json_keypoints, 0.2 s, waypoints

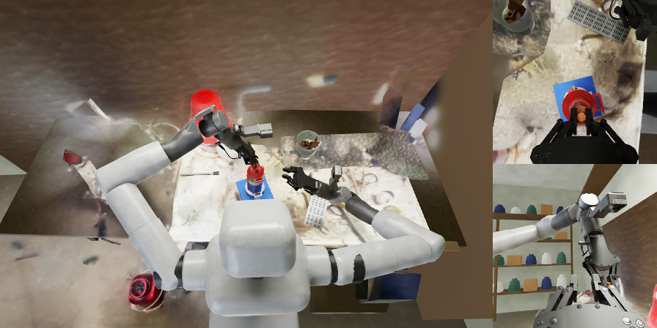R 330 -121 318, 16 85 50, 98 -18 0, 20. L 406 -18 288, 2 -52 -86, -100 -5 0, 11. Camera -124 25 1135, 52 -1 -86, -3 -100 -1
{"right": {"points": [310.5, -222.8, 257.5, 310.1, -117.1, 317.7, 348.9, -124.2, 317.6]}, "left": {"points": [403.4, 43.9, 390.8, 390.8, -18.9, 288.1, 421.7, -17.4, 288.1]}}

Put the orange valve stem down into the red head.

{"right": {"points": [310.3, -222.8, 257.7, 309.7, -117.0, 317.8, 349.2, -124.3, 317.6]}, "left": {"points": [402.9, 44.4, 384.2, 395.2, -18.7, 281.9, 415.2, -17.9, 281.9]}}
